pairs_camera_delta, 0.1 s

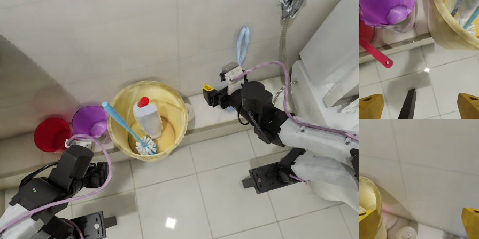R 120 -124 777, -50 -64 59, 84 -51 16, 80. L -268 143 748, 0 -10 99, 100 2 0, 70. Camera 1078, 0 -31 -95

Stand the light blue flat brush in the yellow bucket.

R: position x=+29 y=-17 z=-4 rotation rx=+3.0 ry=+1.2 rz=+4.5 grip=-1 | L: position x=+0 y=+0 z=+0 rotation rx=+0.0 ry=+0.1 rz=+0.0 grip=+1
